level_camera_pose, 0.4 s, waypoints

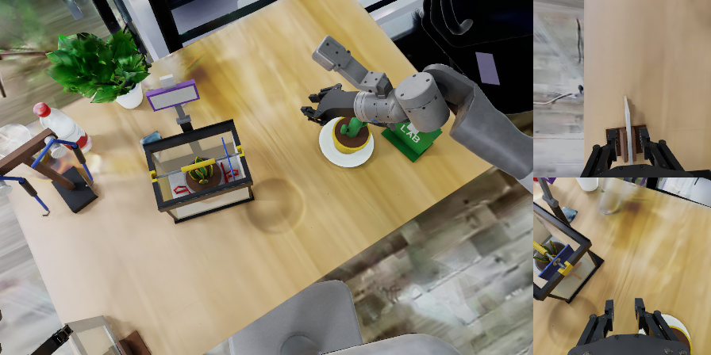R 90 716 393, -59 71 38, 54 0 84, 26. L -413 837 -58, -8 94 33, 79 -14 60, 27. Camera 1025, 0 95 31, 100 0 0
R522679348441571538554500584026 L397709235492594533579486560027

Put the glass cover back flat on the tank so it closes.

R522679348441571538555500584026 L398710235493594532579486559028
